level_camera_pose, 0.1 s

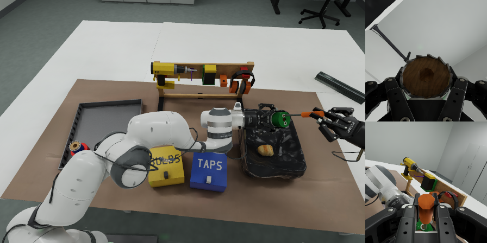R 451 508 396, -75 3 66, 62 -31 72, 21. L 421 646 472, 99 -12 -9, 0 -59 80, 66. Camera 866, -1 81 58, 100 1 0
R613627349425503566562469572021 L605662368599488491500441580066

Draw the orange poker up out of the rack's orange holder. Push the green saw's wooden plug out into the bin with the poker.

R612629350424503565562469573000 L605662369599488492500441580025
